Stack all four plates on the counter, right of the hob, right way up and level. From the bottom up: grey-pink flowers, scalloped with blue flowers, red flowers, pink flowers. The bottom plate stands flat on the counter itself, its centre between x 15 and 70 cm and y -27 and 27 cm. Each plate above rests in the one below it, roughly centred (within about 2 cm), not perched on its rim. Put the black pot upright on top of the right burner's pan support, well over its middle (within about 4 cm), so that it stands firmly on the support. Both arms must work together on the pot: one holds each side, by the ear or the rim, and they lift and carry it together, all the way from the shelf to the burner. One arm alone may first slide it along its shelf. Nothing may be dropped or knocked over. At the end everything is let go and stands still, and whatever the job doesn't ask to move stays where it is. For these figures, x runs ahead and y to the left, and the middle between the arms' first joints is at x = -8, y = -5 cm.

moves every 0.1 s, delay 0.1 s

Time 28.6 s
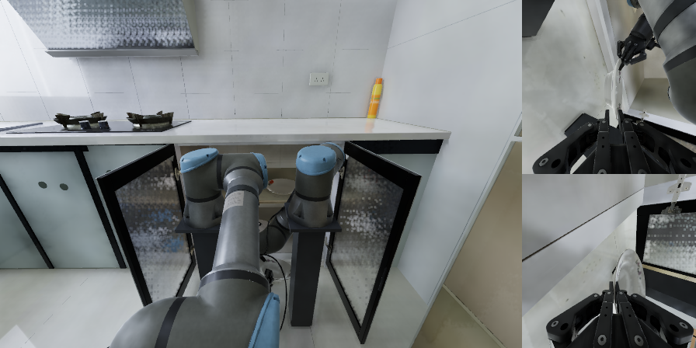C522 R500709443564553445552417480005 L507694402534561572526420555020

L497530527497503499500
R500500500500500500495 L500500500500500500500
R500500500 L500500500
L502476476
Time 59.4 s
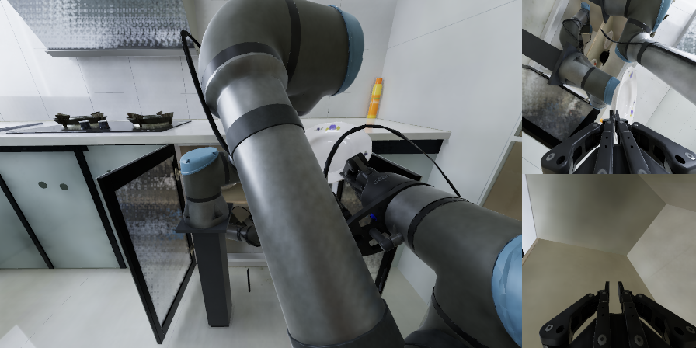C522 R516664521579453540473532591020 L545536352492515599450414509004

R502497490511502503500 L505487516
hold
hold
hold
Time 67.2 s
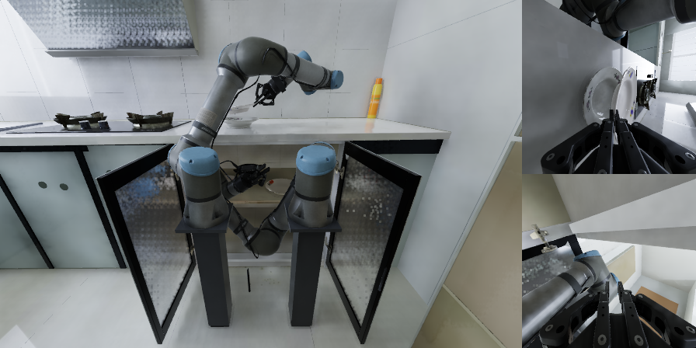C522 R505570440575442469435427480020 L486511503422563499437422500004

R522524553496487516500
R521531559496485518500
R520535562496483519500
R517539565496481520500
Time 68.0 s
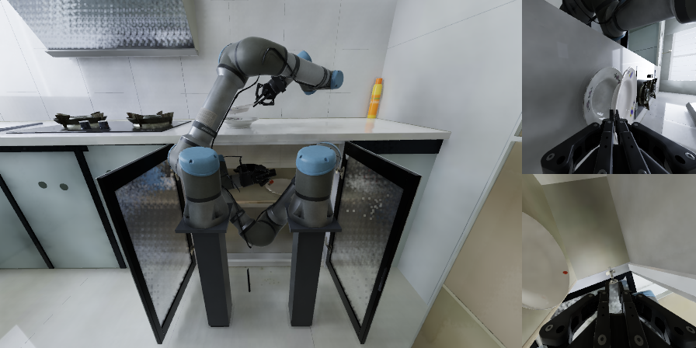C522 R515595486598485512489405470020 L486511503422563499437422500004

R498537567504483527500
R491531558505486526500
R486526548505488523500
R480521530504493518500
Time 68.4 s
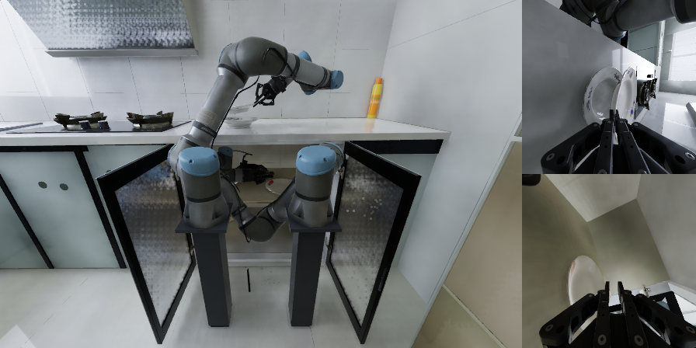C522 R512607507594515530525409467020 L486511503422563499437422500004

R477520519502497515500
R474519507500501513500
R473518502498502513500
R473516497497503512500
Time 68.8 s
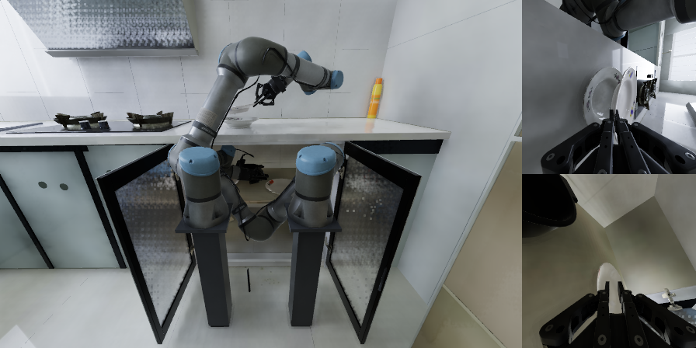C522 R503615512589531532541415467020 L486511503422563499437422500004

R474515495497503512500
R483509496498502508500
R493503498499501504500
R499499500
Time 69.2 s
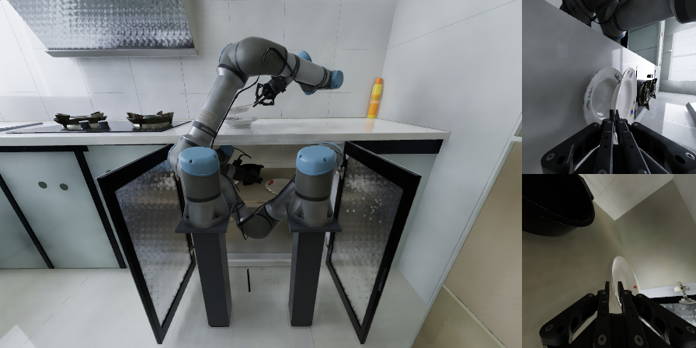C522 R497618510586542528549419468020 L486511503422563499437422500004

hold
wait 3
R509503501498498501500 L503510500502501502495
R518507502495496503500 L505520500503501505495
R523510504494495503500 L505525501503501506495
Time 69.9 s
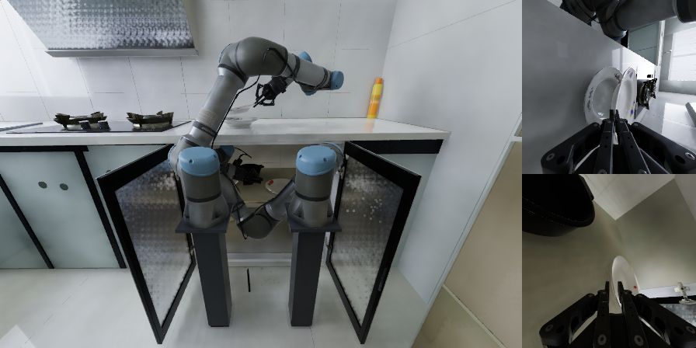C522 R499619510585544529551419471020 L487514503421561501439421499004

R521510504495496502500 L504522501502500504495
R518509505 L502516500
R517509504 L501512500
R516509505 L499509500
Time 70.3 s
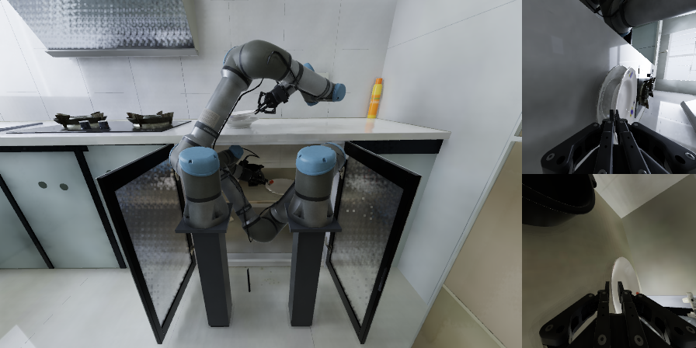C522 R506622512583546530554419477020 L488521503419558502442419498004

R515509504 L500509500
R510506503 L499506500
R504503501 L500503500
hold
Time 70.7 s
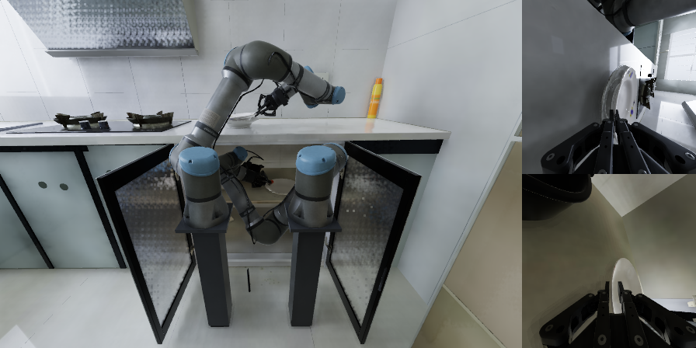C522 R510624513583546530554419477020 L488523503419558502442419498004

hold
R501501500500500500480 L500501500500501501514
R501501500500500500480 L500501500500501501507
R500500500500500500482 L500500500500500501507
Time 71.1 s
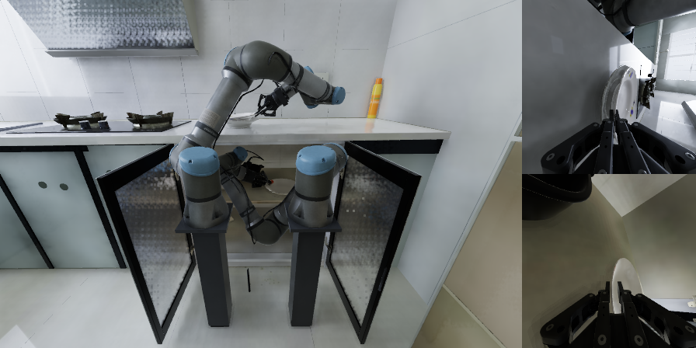C522 R510624513583546530554419477004 L488523503418557503443418498014

hold
hold
hold
hold
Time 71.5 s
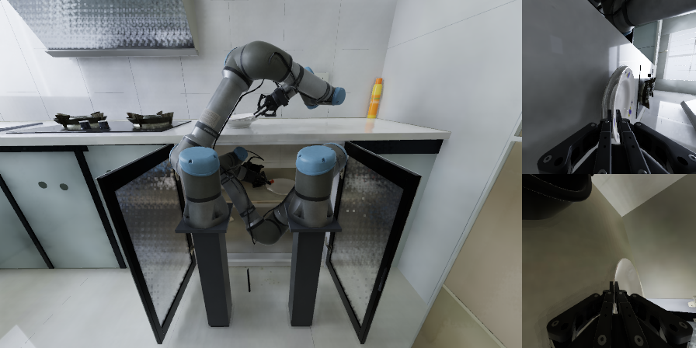C522 R510624513583546530554419477004 L488523503418557502443418498011

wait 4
R500491500 L504498500
R500481501501500499496 L509497500
R498474506506499492496 L517494500
R495474511510497485496 L522492499
R488477517513494480496 L526491499
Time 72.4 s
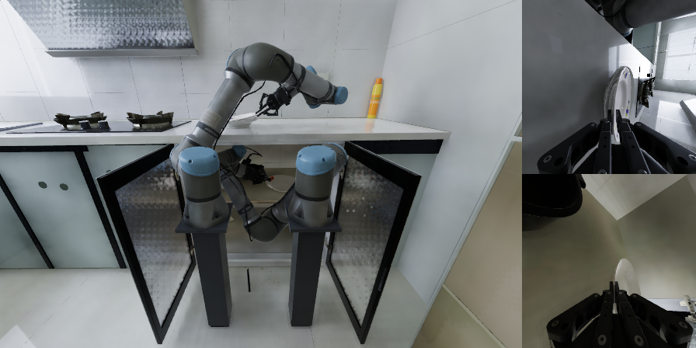C522 R509617515587537533547416472004 L493521503418557502443418498011

R483479520513491480496 L526491499
R481485519511490484496 L517495500
R482489515509491488496 L507498500
R490495508505495495496 L492506500
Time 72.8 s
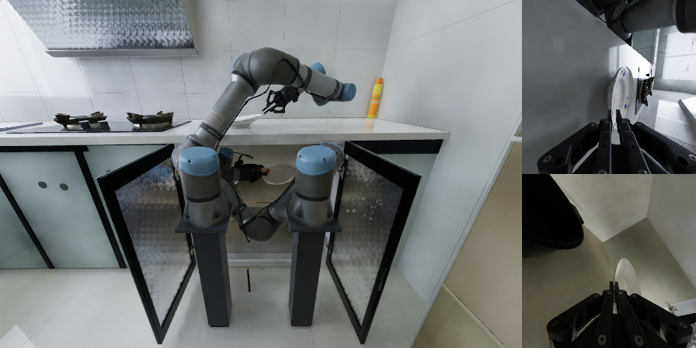C522 R503611521587513547532413464004 L499519503418557502443418498011

R496498503502498498496 L483511500
L480512500
L484509500
L490507500
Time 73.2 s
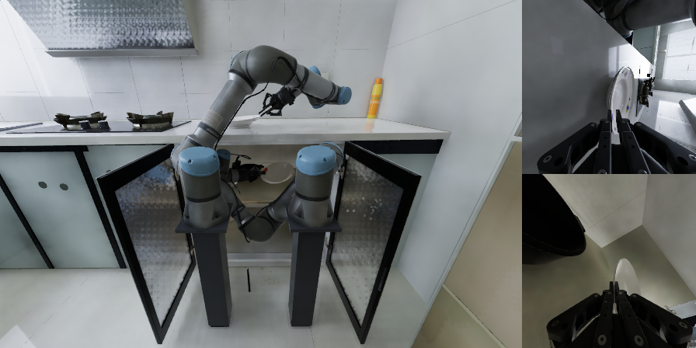C522 R502610522587510549531413463004 L494523503418557502443418498011

L493505500
L497502500
hold
L505494500
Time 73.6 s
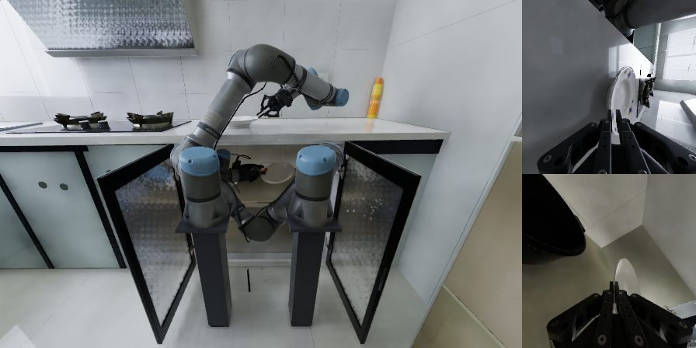C522 R502610522587510549531413463004 L492524503418557502443418498011

L511488500
L517479500
L519478500
L513485500
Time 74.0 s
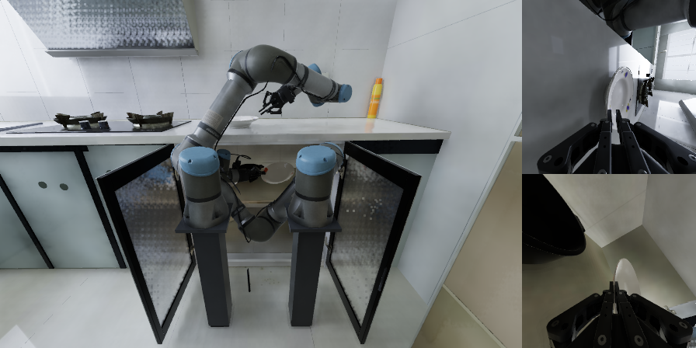C522 R502610522587510549531413463004 L497517503418557502443418498011

L506494499
hold
hold
L507502480497505497512
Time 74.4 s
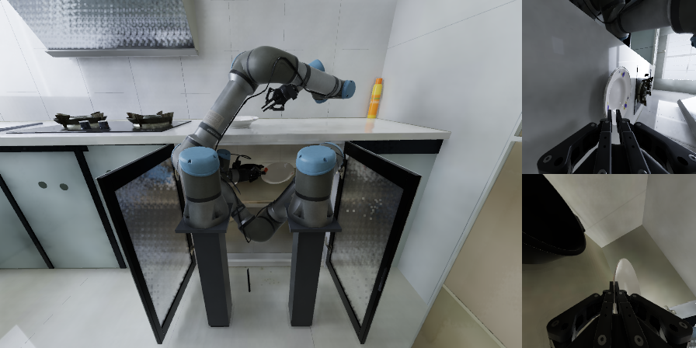C522 R502610522587510549531413463004 L498516503418557502443418498011

L513504461495509494512
L519506440491515490512
L520507433490517488500
L520510428489520487500
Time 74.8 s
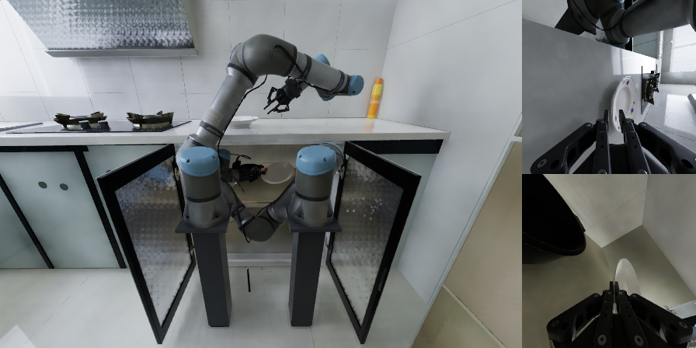C522 R502610522587510549531413463004 L504518485425566509436425515023

L519512427490521487500
L518516428490523487500
L517519428490524486500
L515524436491524487500
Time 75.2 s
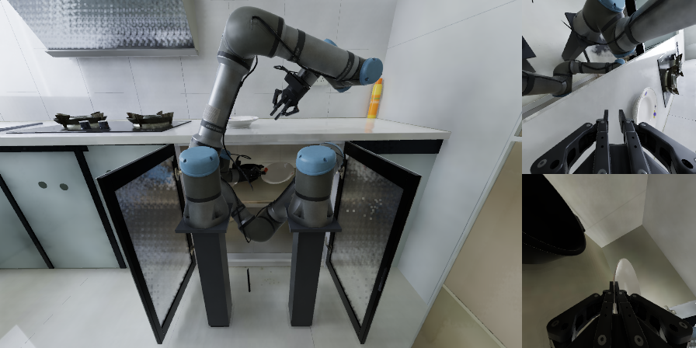C522 R502610522587510549531413463004 L511522462439577518432437539023

L513528442492523488500
L510534455495523489500
L508539462496522489500
L505545474499522489500
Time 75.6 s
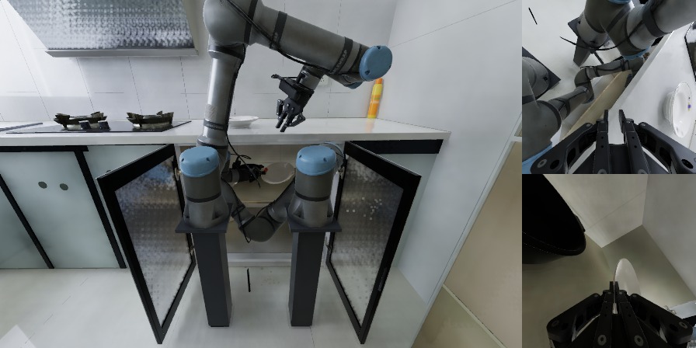C522 R502610522587510549531413463004 L516533442458587526439452563023

L504548480500522489500
L502552488502522489500
L502553492502522489500
L502562500504524486500
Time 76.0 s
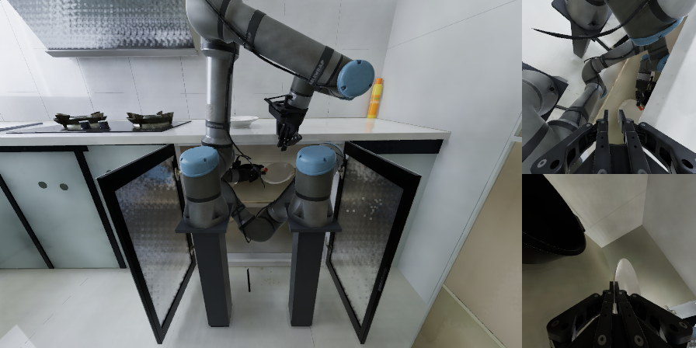C522 R502610522587510549531413463004 L517554435482591536455459579023

L502568505505526484500
L502569520509526482500
L502564531512525482500
L502552546517521484500
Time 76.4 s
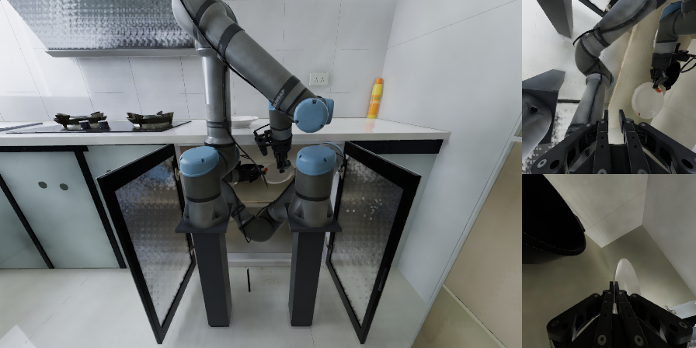C522 R502610522587510549531413463004 L518578441515587547473458587023

L501542552520518486500
L500532556525514490500
L499529554527513494500
L499524549530510500500
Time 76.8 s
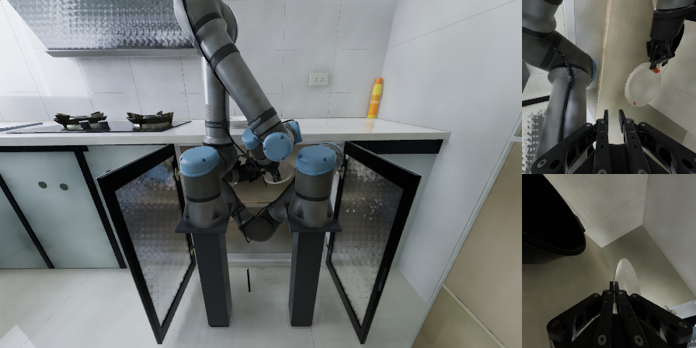C522 R502610522587510549531413463004 L518592460537567564483437576023

L498521546530509503500
L493516539529507505500
L487514535526507506500
L482511529519505504500
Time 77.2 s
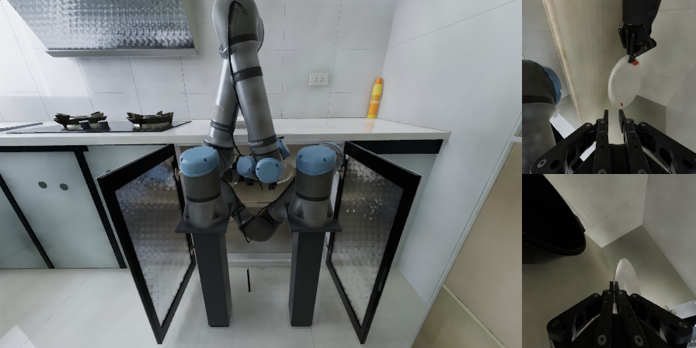C522 R502610522587510549531413463004 L515599475541543580494413549023

L479510526514504502500
L481506520509502500500
L484504515507501501500
L492501507504500500500
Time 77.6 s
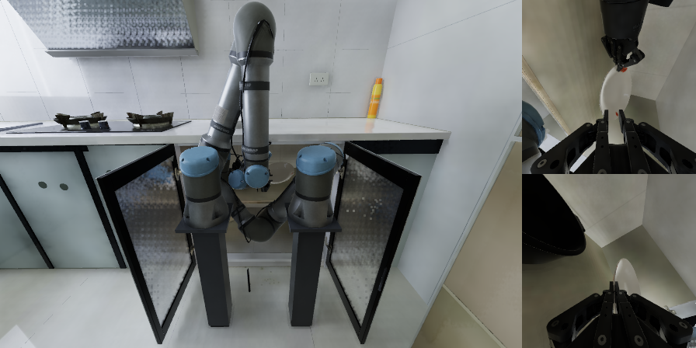C522 R502610522587510549531413463004 L508601483543532584498407536023

L497501503
hold
hold
hold
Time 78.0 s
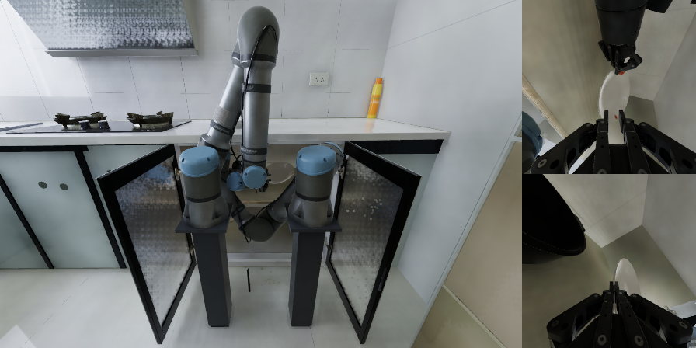C522 R502610522587510549531413463004 L507601484543530585498406535023

hold
L503511504500501501500
L506522508501501503500
L507531514502501504500
L508531516502500504500
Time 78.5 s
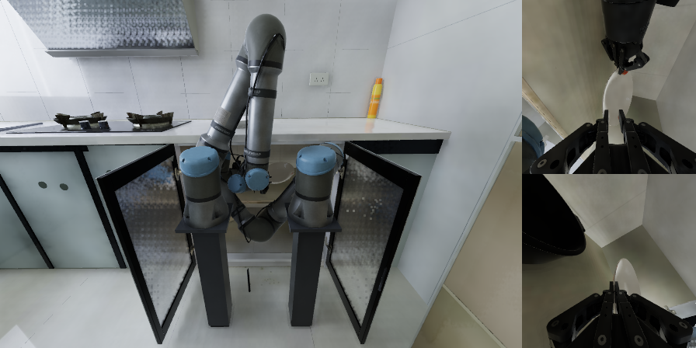C522 R502610522587510549531413463004 L509608486543531585501406534023

L507523518
L509515517
L508508517
L509507517
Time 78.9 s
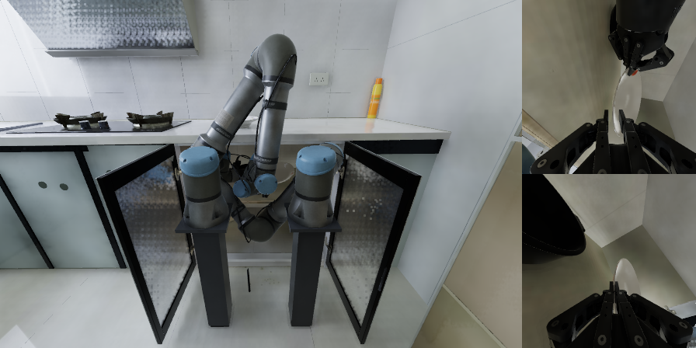C522 R502610522587510549531413463004 L512614493543531585502406533023

L505504511
L502502505
hold
hold
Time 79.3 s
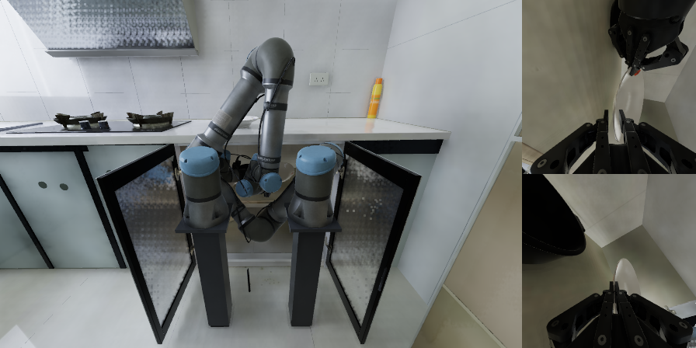C522 R502610522587510549531413463004 L514615496543531585502406533023

L499500500501500500476
L499500500501500500476
L499500500500500500476
L500500500500500500492
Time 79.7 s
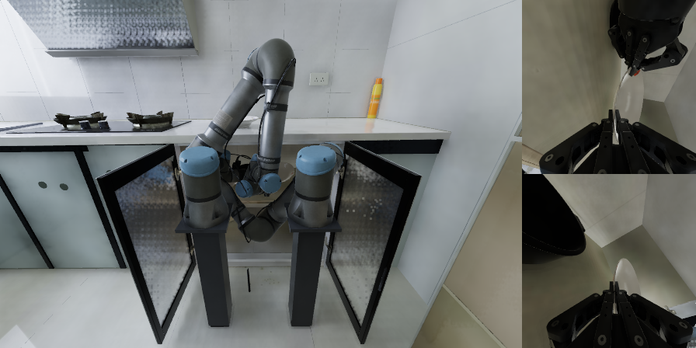C522 R502610522587510549531413463004 L513615496543530585502405532005

L500500500500500500495
L501500500500500500494
L500500500500500500495
hold
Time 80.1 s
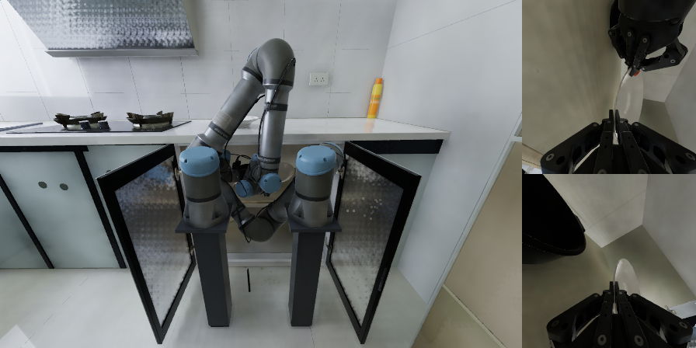C522 R502610522587510549531413463004 L513615496542531585503405533005

hold
hold
hold
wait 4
R500500500500500500516
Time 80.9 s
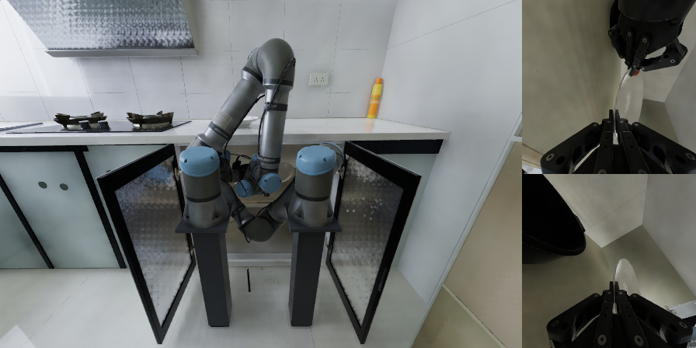C522 R502610522587510549531413463004 L513615496543530585502405532005

R500500500500500500516
R500500500500500500516
hold
hold
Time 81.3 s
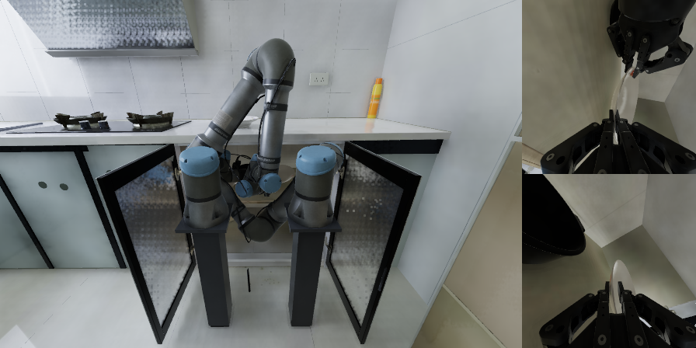C522 R502610522587510549531413463020 L513615495543530585503405532005

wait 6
L511501504
L521502509
L526502497497505500495
L522501482494509500495
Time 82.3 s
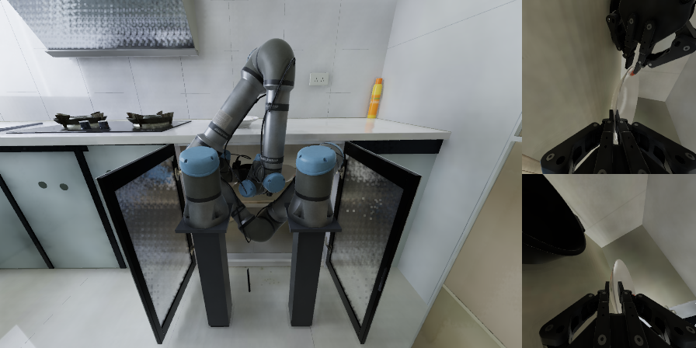C522 R502610522587510549531413463020 L519616497543531585503406533005

L507493456489511502495
L494485443486510504495
L485477443481506503495
L487475454477501501495
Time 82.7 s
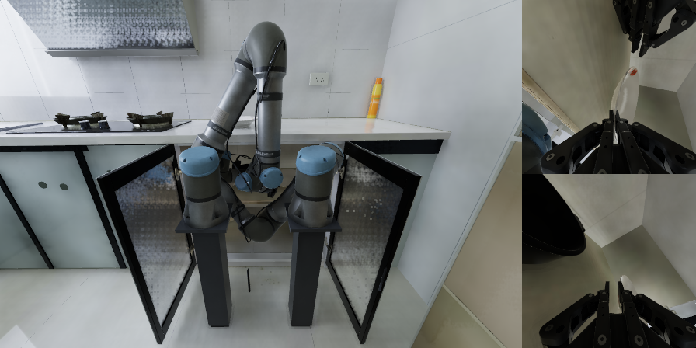C522 R502610522587510549531413463020 L519612479552546572511413548005

L493472460472496498495
L496471458469494496495
L495467453465492493495
L489465448462492492495
